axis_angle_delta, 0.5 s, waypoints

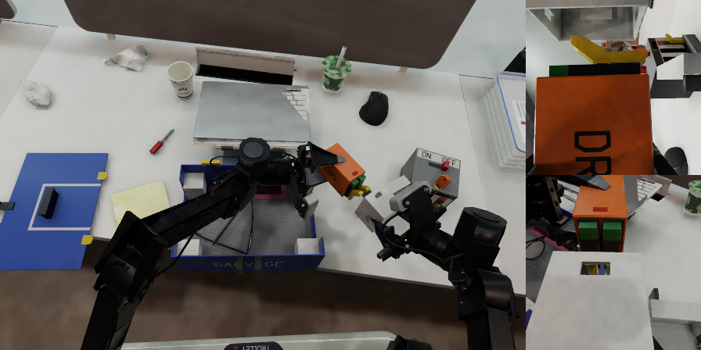R 272 -265 211, 73 46 -51, 53 -85 -1, 51. L 379 -188 209, 4 -100 0, -1 0 -100, 68. Camera 4 8 850, 49 -5 -87, -4 -100 4

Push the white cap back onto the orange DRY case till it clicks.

right position: 1.9 1.2 -0.3; rotation: -0.02 0.36 0.93 1.6; gripper: 1.0
left position: 0.0 0.0 0.0; rotation: -0.99 -0.06 -0.16 0.1; gripper: 2.7
